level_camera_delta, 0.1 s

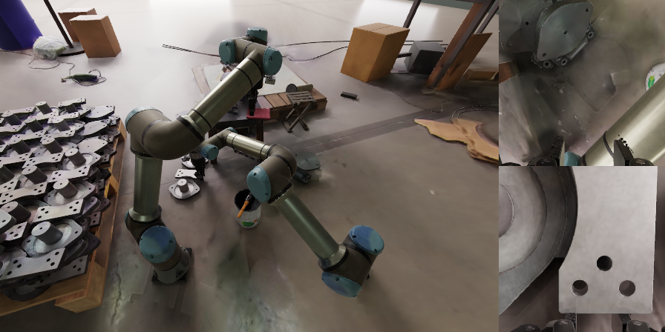R -279 924 832, 0 100 -1, 8 1 100, 30. L 14 499 855, -4 100 -4, -9 -4 -100, 41. Camera 954, 0 71 71, 100 0 0

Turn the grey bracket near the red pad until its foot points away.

R497500501500498500499 L500500500500500500501
